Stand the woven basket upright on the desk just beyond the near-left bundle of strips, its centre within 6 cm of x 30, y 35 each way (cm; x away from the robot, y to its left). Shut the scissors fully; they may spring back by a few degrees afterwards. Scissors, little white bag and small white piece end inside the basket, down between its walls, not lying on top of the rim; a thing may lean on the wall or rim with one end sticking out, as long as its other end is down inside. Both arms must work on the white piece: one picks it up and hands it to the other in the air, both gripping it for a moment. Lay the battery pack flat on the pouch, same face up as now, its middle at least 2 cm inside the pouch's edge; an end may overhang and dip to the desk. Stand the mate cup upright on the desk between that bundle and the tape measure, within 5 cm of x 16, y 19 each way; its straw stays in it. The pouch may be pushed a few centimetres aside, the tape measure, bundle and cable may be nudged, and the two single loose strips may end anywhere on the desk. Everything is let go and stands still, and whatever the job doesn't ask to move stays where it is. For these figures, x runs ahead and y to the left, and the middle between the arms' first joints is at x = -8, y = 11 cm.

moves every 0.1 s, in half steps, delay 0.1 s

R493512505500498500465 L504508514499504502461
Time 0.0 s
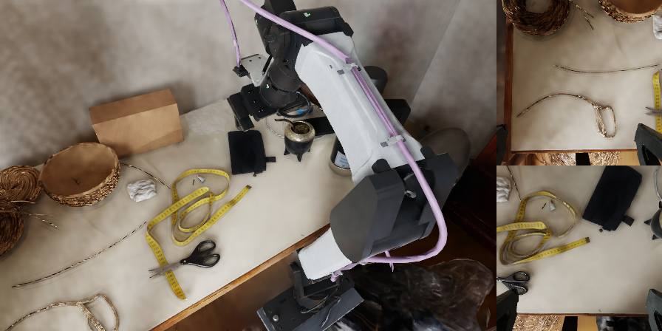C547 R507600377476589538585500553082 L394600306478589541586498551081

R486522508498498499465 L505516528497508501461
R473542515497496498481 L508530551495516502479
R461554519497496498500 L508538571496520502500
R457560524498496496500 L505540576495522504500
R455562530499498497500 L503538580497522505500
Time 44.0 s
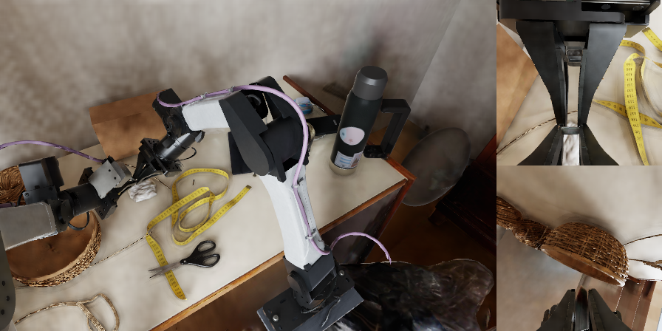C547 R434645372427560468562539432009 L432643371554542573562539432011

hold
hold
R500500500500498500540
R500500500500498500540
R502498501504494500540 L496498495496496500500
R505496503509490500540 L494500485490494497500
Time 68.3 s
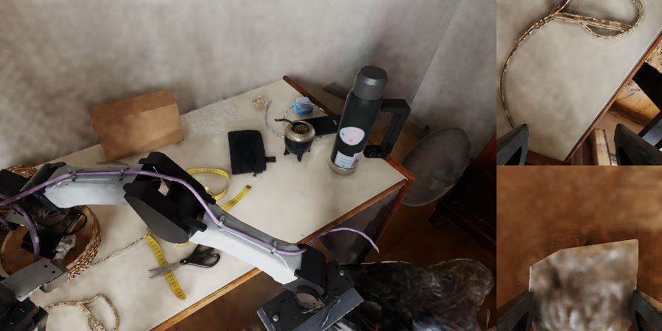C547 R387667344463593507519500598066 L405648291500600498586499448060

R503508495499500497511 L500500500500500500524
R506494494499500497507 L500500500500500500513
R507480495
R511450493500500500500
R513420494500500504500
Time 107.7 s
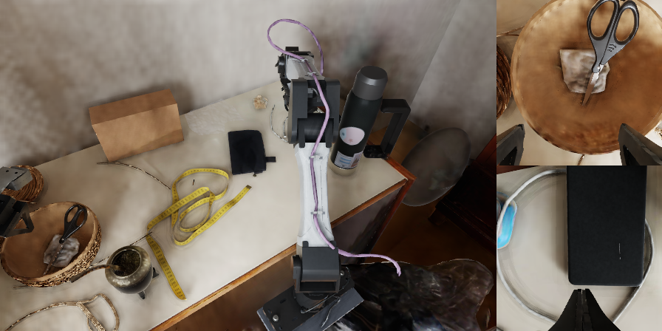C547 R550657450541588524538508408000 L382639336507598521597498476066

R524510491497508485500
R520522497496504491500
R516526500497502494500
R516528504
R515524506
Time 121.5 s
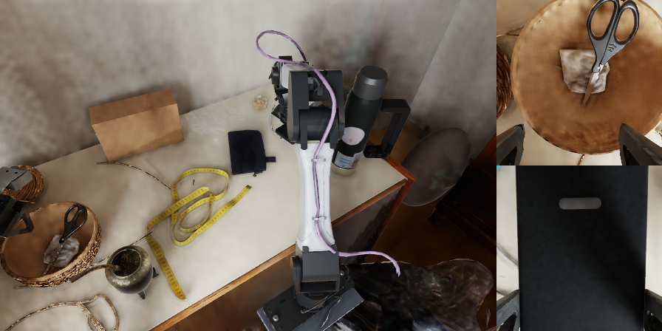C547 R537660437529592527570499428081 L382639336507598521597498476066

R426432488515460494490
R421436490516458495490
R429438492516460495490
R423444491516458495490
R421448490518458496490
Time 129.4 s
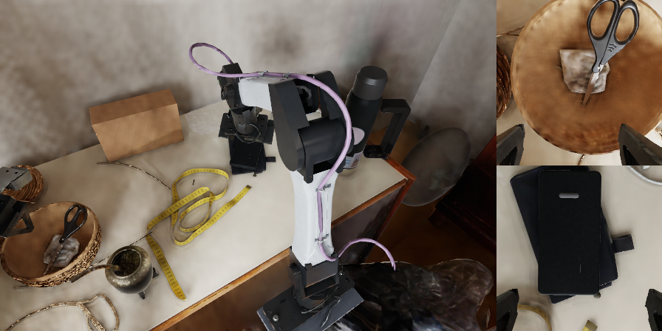C547 R503649414510591540598498480089 L382639336507598521597498476066

R502476497
R502476497
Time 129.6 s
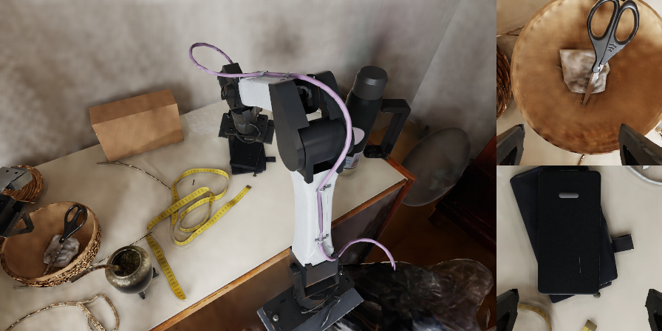C547 R503648414510591540598498480089 L382639336507598521597498476066

done
